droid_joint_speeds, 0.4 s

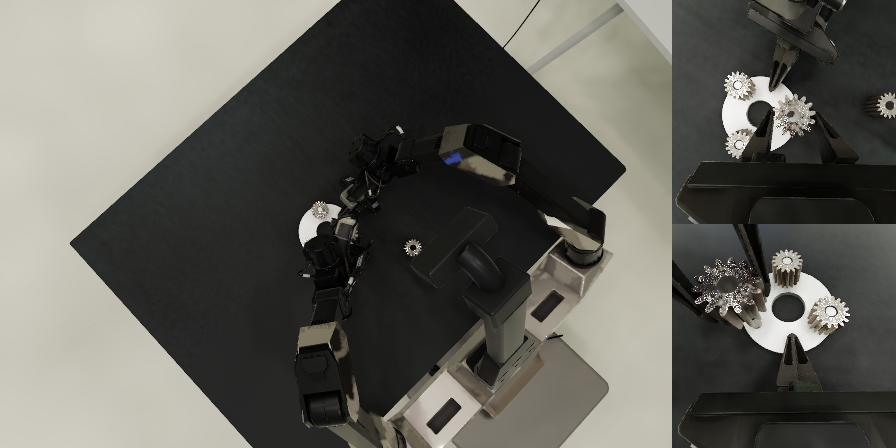R joints 30 123 -102 12 33 -56, 416 35 18, -1 82 -57, 100 1 0, 0. L joints -37 96 -62 -6 -8 29, 366 64 68, 33 -58 -74, -87 -50 1, 50. Camera 284 153 1145, 11 -8 -99, -69 -72 -2

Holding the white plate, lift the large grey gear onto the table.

[0.00, 0.00, 0.00, 0.00, 0.00, 0.00, 1.00, 0.00, 0.00, 0.01, -0.02, 0.00, 0.00, 0.91]
